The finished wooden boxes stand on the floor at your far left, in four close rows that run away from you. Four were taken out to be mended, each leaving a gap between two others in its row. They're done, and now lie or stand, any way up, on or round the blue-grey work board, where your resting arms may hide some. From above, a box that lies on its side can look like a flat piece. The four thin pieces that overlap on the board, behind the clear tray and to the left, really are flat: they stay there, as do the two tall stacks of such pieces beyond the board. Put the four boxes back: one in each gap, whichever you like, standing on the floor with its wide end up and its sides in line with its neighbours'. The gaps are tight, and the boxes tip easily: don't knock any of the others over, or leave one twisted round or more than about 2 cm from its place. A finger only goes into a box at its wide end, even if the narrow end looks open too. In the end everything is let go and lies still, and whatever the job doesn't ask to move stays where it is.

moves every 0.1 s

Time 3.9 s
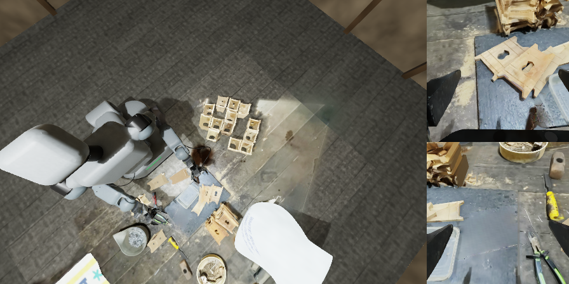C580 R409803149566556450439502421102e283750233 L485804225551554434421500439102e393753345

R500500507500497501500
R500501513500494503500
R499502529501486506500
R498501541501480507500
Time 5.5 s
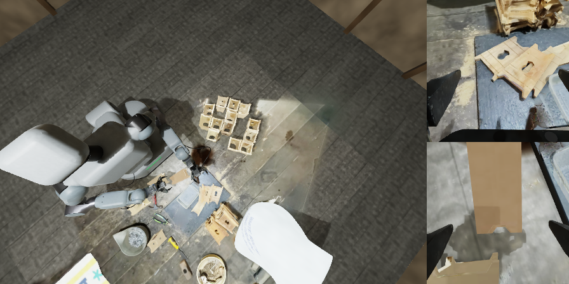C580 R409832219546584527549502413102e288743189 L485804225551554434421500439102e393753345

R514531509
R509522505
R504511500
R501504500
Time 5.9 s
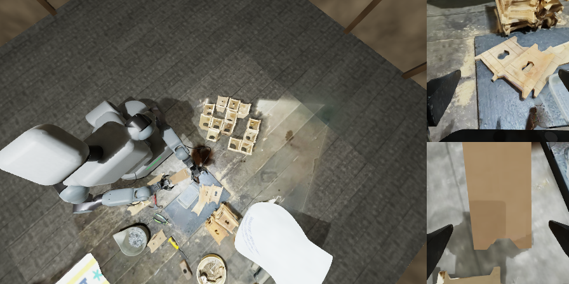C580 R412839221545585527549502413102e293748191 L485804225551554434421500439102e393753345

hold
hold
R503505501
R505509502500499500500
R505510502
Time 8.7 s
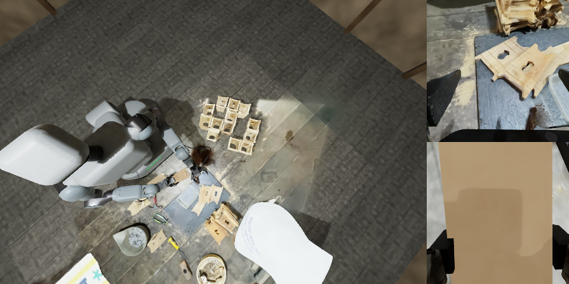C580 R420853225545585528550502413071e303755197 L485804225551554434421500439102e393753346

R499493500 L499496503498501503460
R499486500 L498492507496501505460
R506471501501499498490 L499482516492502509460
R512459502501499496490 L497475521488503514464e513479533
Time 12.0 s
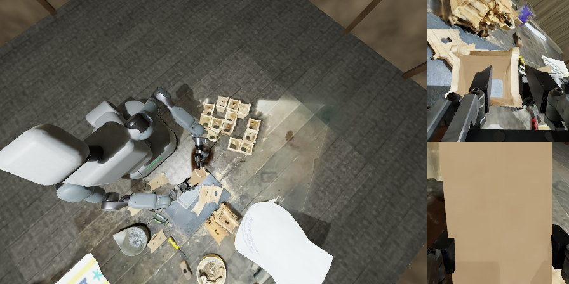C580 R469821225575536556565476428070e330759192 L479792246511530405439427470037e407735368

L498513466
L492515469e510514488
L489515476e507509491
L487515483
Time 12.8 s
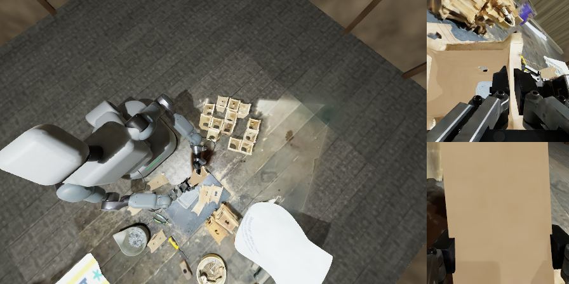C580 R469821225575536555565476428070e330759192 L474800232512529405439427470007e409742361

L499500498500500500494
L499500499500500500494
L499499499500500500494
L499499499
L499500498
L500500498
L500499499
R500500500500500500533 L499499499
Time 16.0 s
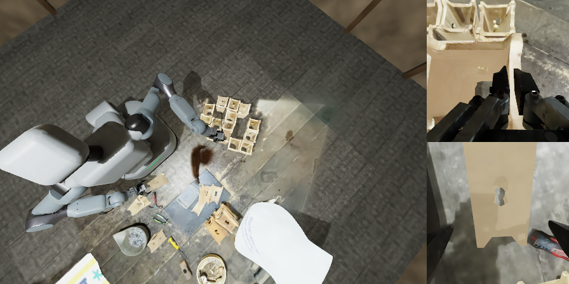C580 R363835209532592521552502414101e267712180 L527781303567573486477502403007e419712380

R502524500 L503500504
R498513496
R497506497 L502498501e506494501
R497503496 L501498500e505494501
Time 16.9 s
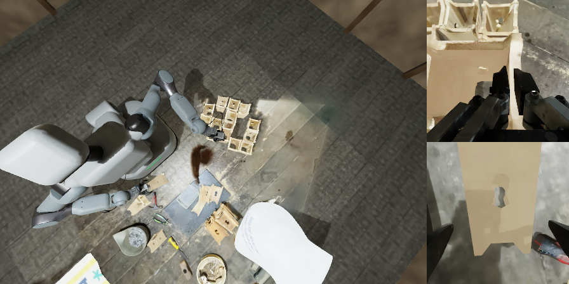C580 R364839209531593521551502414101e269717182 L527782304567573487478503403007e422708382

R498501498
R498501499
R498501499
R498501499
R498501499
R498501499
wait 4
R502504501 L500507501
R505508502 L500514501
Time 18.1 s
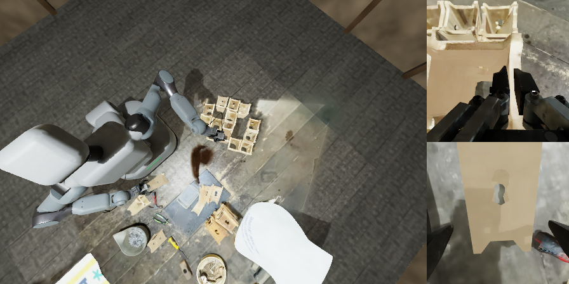C580 R364841209530593520551502414101e269718183 L527783303568572487477503403007e423708382

R506509503 L499530502e514492500
R505509501 L499541503e518495498
R504510501 L497550505
R505509502 L497553505
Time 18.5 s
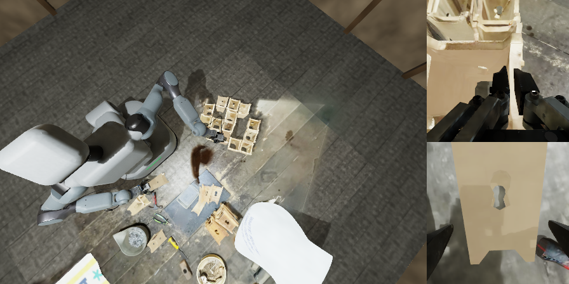C580 R365845209530593520551502414101e270722184 L527798303568572486477503403007e428708380

R505509503 L499550503
R505509502 L498551504
R505509502 L499543503
R505509502 L499535503e500521491
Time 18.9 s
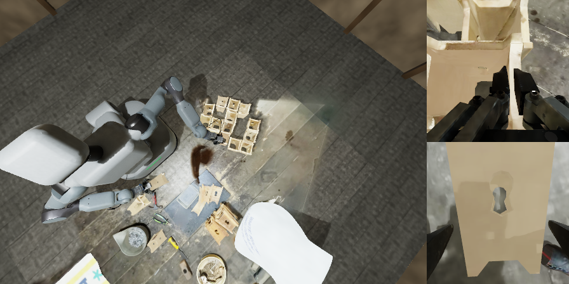C580 R366849210530593520551502414101e272725186 L527816303568572486477503403007e432714377

R505508502 L500529502e497520491
R505509502 L498528502
R505509502 L499520502
R505509502 L499515503
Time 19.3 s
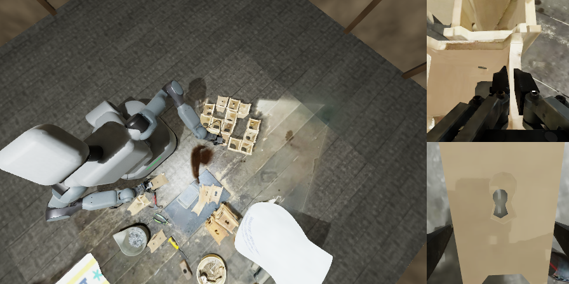C580 R368852211530593520551502414101e273728187 L527824303567573487477503403007e432720374

R504505501501500499460 L500508502
R503502501501500499460 L499504502
R502500500500500500460 L499502501
R501497500500500500460 L499502501
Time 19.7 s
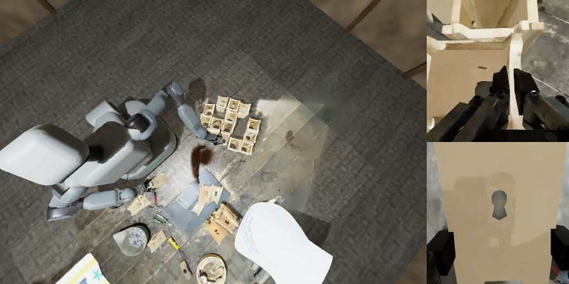C580 R368853211531593520551502414078e274729187 L527825304567573487477503403007e432720374

R502497501500500500460 L499502501
R502498501500500500460 L499502501
R503498501 L498502501
R503498501
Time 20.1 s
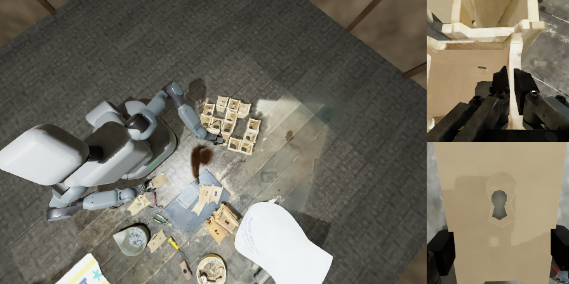C580 R368853211530593520551502414078e274729187 L527826304567573487477503403007e432720374

R503498501
R503498501
R503498501
R503499501
R502499501
hold
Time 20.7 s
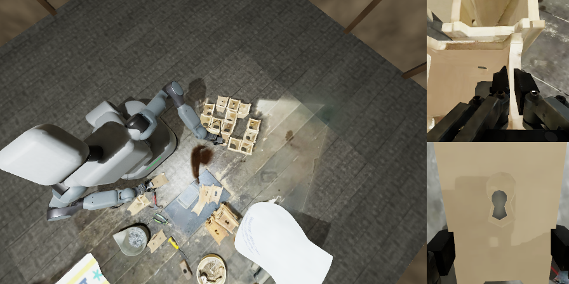C580 R368853211530593520551502414078e274729187 L527826304567573487477503403007e432720374

hold
L500501500
L500502500
L501503500
L502503500
L501503500
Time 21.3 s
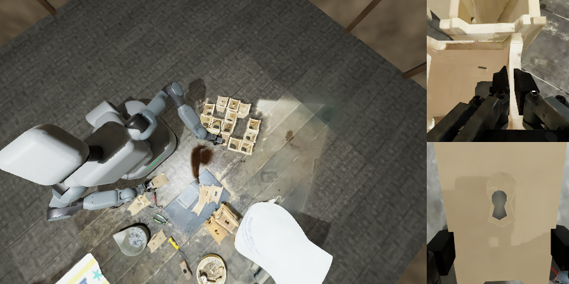C580 R368853211530593520551502414078e274729187 L527827304567573487477503403007e432721374

L501503500
L501503500
L500503500
L499504500
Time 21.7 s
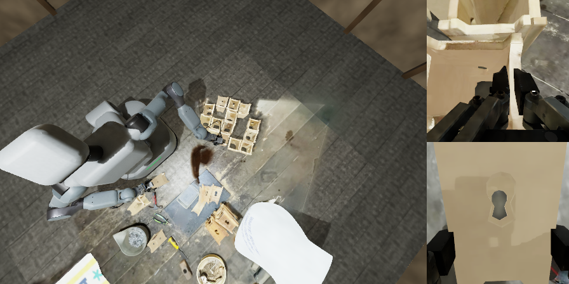C580 R368853211530593520551502414078e274729187 L527828304568572487477503403007e432722373

L500500500
L500500500
hold
hold
R500493500 L499500500500500500514
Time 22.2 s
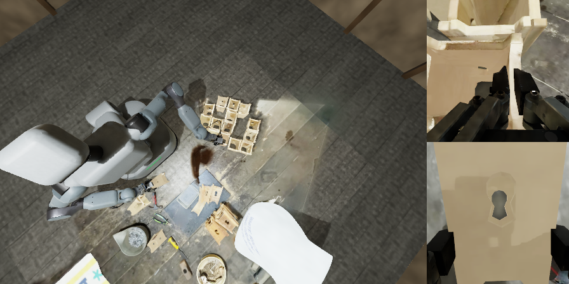C580 R368852211530593520551502414078e273729187 L528827304568572487478503403008e432722373

R500486500 L499500500500500500510
R504473500501500498490 L499493500500500500507
R508464502 L500486500
R527462506502498493490 L499470499500501500500
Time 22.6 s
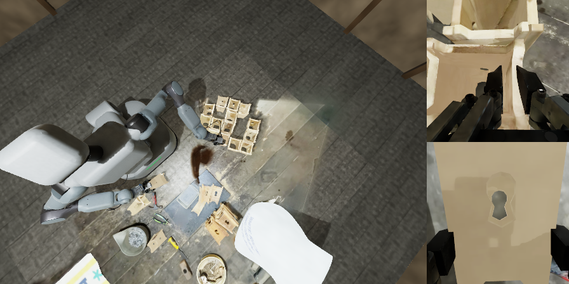C580 R369843211531593521551502414078e271724185 L527825304568573487478503403016e432720374

R544463512504496489490 L498458497499502500500
R554466512504496487490 L487452484492508500520
R560467512504496485490 L476451473486514501520
R561468513505495485490 L468453470484516502514
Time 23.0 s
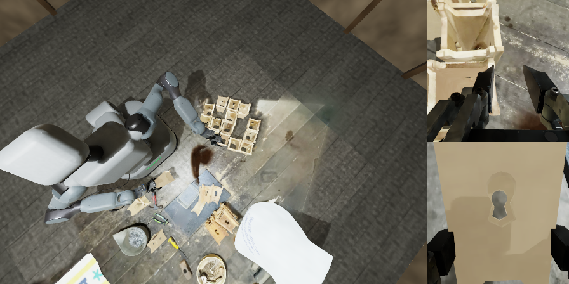C580 R392828218547583530557497418078e276729184 L521804295563570467464489407034e426706381

R560469512505495485490 L467452469483517501500e466475514
R560471512504496485490 L465454469483517501500e467481510
R559473513504496486490 L467455469482517502500
R560473513505495486490 L466456467482518502500
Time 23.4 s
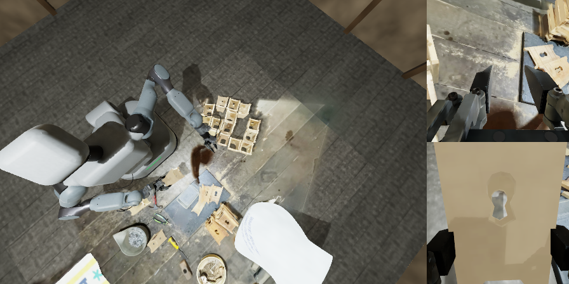C580 R417816224561569540561491422078e285739186 L506785281548557434442465427036e416698385

R560474511505495485490 L467457469482518502500
R560476511504496485490 L469463471483516502500
R560478513505496486490 L475469475485514501500e499505499
R561479513505495486490 L483480483490510501500e500507499
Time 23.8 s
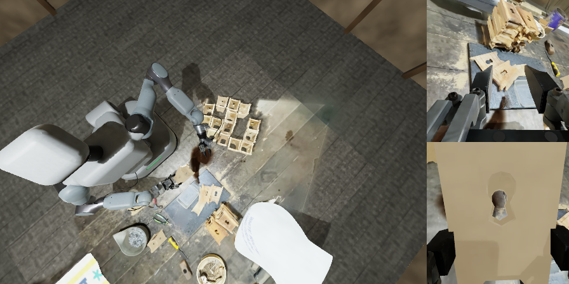C580 R442805231571551549564482425078e300750188 L494770268529540413428449453036e414696386

R561480511505495486490 L491488490494506500500
R561481511505496486490 L495495496497502500500
R562482512505496485490
R555485511504496487490
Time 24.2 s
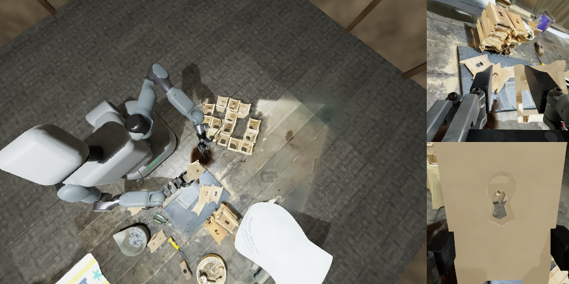C580 R464797236576533556564474428078e318758191 L492768267526536410427447457036e414697386

R549488508504497489490
R534492504503498493490
R522497502502499496490
R510500500
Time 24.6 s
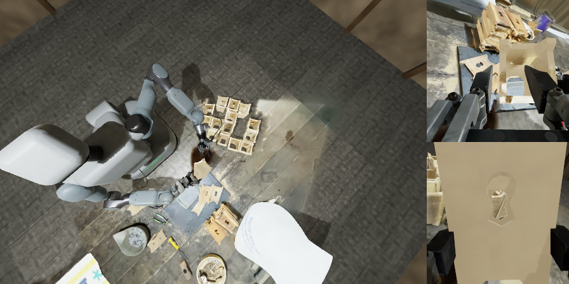C580 R479793239577521560564470429078e333760194 L492768267526536410427447457036e414697386

R504500500
hold
R501498499
R501498500
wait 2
L502503493
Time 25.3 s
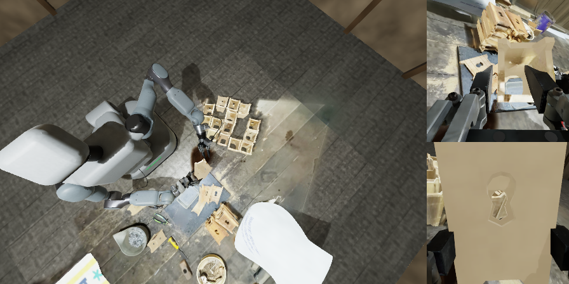C580 R480793239577521560564470429078e334760194 L492768266526536411427447457036e415698385

L504505485501501501500
L505509474
L507514468
L501519473
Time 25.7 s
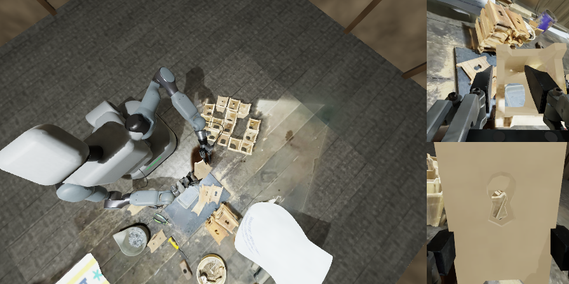C580 R480793239577521560564470429078e334760194 L494772256525537411427447457036e424702383

L496521481
L494521487
L495518489
L498511495501500500465
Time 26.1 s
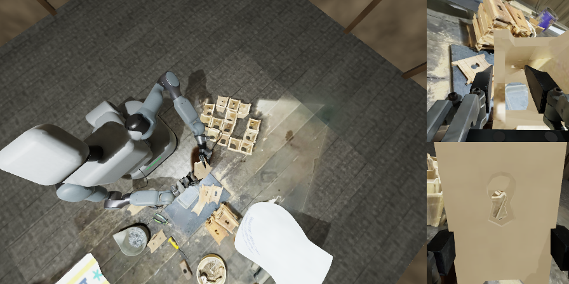C580 R480793239577521560564470429078e334760194 L492779250525537411427446457030e429706381

L500505499501500500464
L501501500501500500477
L498500499500501500494
L498501499500501500494e497503500
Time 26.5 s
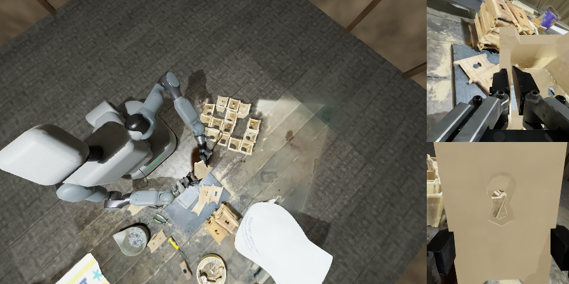C580 R480793239577520560564470429078e334760194 L493780250526537411427447457007e429707381

L498501500500501500494
L498501500
L498501500
L498501500
L498501500
L498501500
L498500500
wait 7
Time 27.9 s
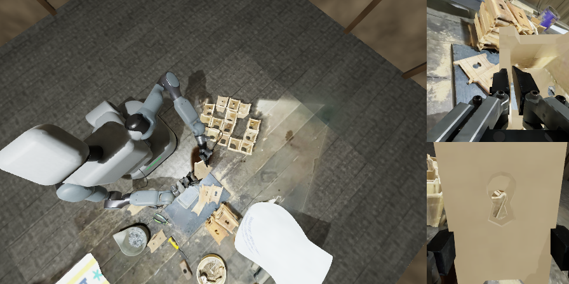C580 R480793239577520560564470429078e334760194 L493780250526537411427447457007e429707381

R500500499500500500525
R499500499500500500525
R494498494500500500521
R488498489500500500507 L504499500
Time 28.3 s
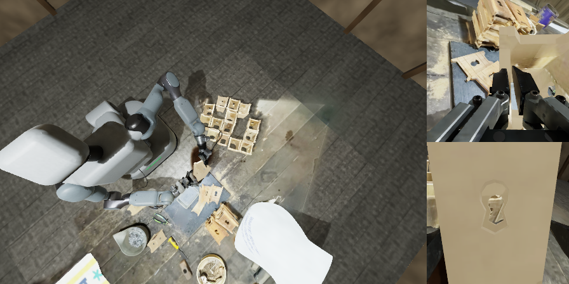C580 R479792238577520561564470429101e331760193 L491780250524538411427447458007e429707381

R473497478e474491483 L504499500
R461494472e463487479 L503499500
R451498466497501504500 L508499506501498500494
R445501467496501507500 L513499512502497499494
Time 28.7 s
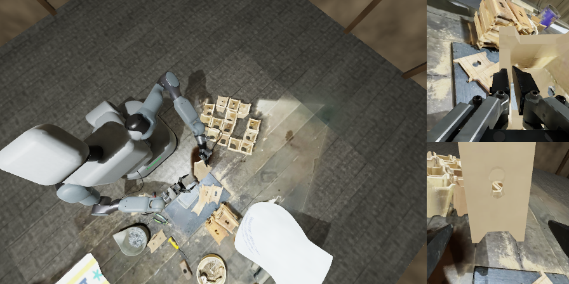C580 R462790226577524560564470429101e317754185 L493780251526538411427447456007e428706381

R441507468494502511500 L522499527504495499494
R440512470492503514500 L530500540506493500494
R440512472492502514500 L539500551508491499494
R440512473492502514500 L543499556509491499494
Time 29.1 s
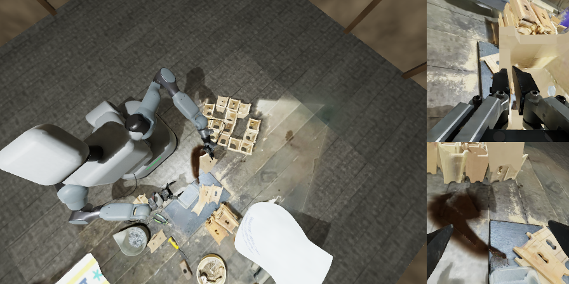C580 R438795213572545553567475430101e296741177 L505780268534546418432452445007e424702383

R440513471492503515500 L544499558509490499494e484495504
R439513472493503515500 L545499558509490499494e486499502
R440513471492502515500 L544499558509490499494
R439514471492502515500 L545498558509490499494
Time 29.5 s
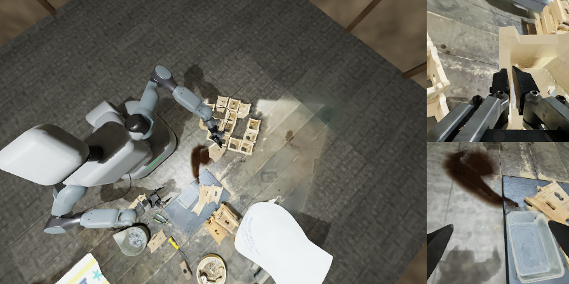C580 R413800200562565544569482430101e282723172 L521780290544556430440460431007e420700384

R439513471492503514500e472455495 L544500559509489499494
R439515470492503515500e476455496 L545500559509490499494
R439515470492503515500 L544500558509490499494
R439514469492503515500 L544500559509490499494
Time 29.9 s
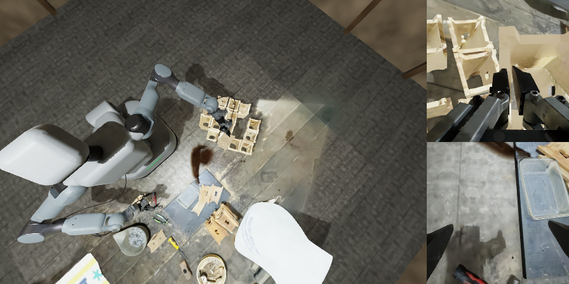C580 R391805189550579534569487429101e273706170 L536780311552563442448469420007e421698385

R438515471492502516500 L543501559508490499494
R438515470492502515500 L545501560509490499494
R438515469492503515500 L544502561509490499494
R436515470492503516500 L545500560509490499494
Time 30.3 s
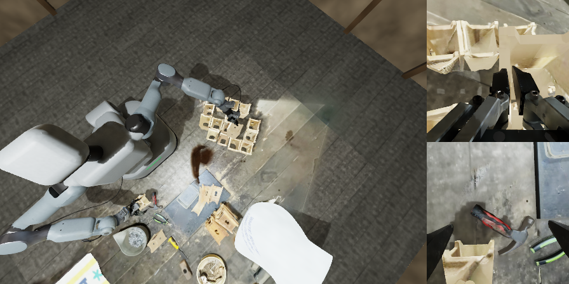C580 R364811175530593521569494427101e271686167 L554781336560569459461481410007e430696383

R437515470492503516500 L544502561509489499494
R436515469492503516500 L544501560509489499494
R437517469492503515500 L539502555508490499494e529489492
R438518469492503515500 L535501551507491499494e528489491
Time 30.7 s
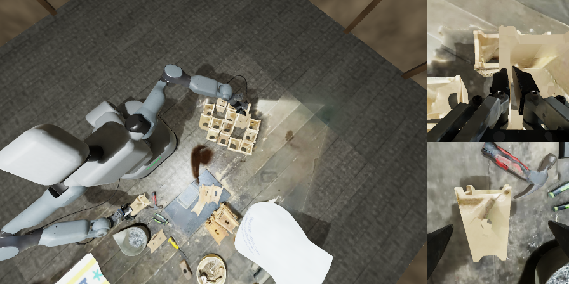C580 R343816164513599510567499426101e272676165 L569781355565572474472491404007e439693381

R453525478494503511500 L523502539506494500494
R468532485496502508500 L515501527504496500494
R483540493498501504500 L509499512
R491544495 L505498505
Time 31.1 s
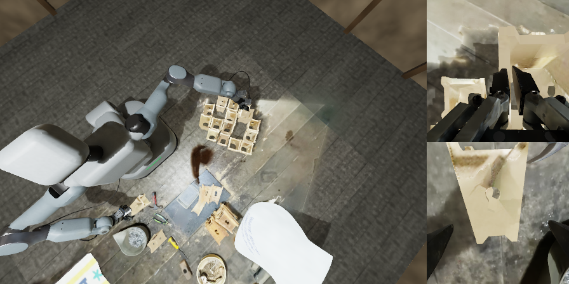C580 R330828158503600503566501425101e270685167 L575782366565574482477497403007e445691379

R494535498 L502499502
R495524497 L502499501
R496511495 L502498501e503493500
R495504497e498506504 L502498501e503493500
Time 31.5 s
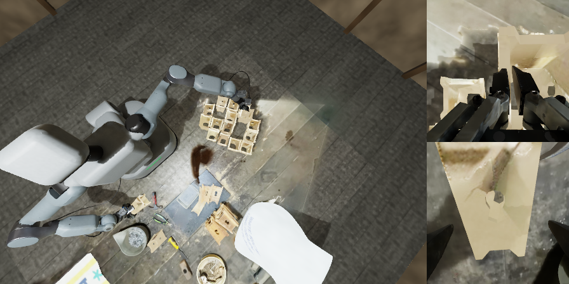C580 R330839158502600503565501424101e270696170 L575782366565573482477496403007e446690379

R496501497e498503503 L502499503
R497501498 L502499502
R497500498 L502498501
R497500498 L502499502
R497500498 L502499502
R497500498 L501499502
R497500498 L502498501
R497500498 L502498501
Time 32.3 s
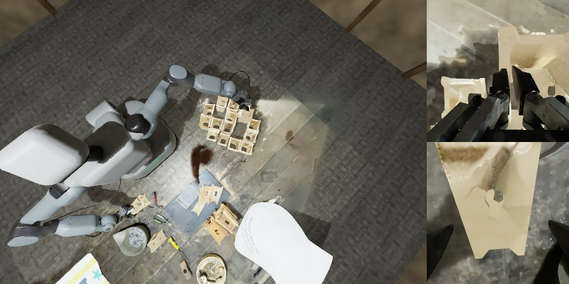C580 R329839158502600503565501424101e269697170 L575782366565573482477496403007e446690379

R498500498 L502498501
R498501499 L502499501
L501499501
L501499501
hold
L501499501
L501499501
L501499501
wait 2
R499504501500499501500 L500508501
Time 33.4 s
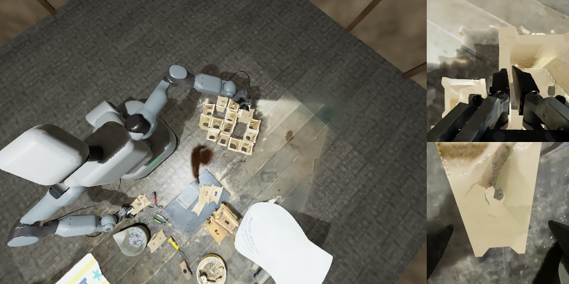C580 R329839157502600503565501424101e269697171 L576782366566573482477497403007e447690378

R497508501 L499516500
R499510501 L498533500
R500509500 L499544500
R502509500 L497547503
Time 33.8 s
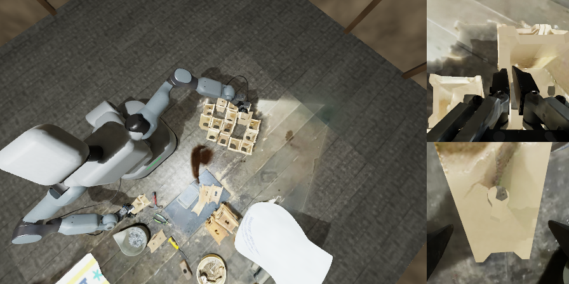C580 R328843158501600503566502425101e269701172 L576796365566573482477496403007e452692375

R501509500 L498544504
R501509500 L499541503
R501509500 L500539502
R501509500 L501536502e500538488
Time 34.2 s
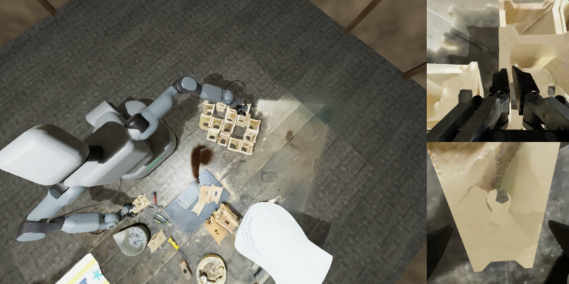C580 R328847158501600503566502425101e270705173 L575813366566573482477497403007e457701370

R501509500 L501533501
R501509500 L503528500
R501509500 L503526501
R501509500 L502519502
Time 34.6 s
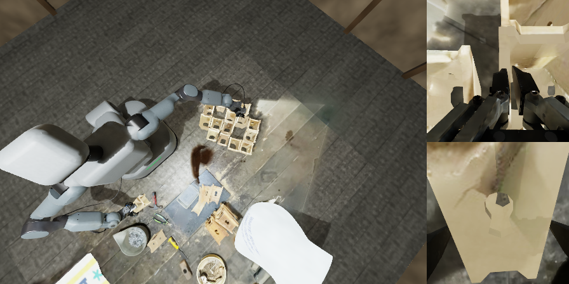C580 R328850158501600503566502425101e270708174 L575825366565573482477497403007e457714364

R501509500 L502512502
R501505500500499500460 L502504501
R501502500500499500460
R502500500501500499460
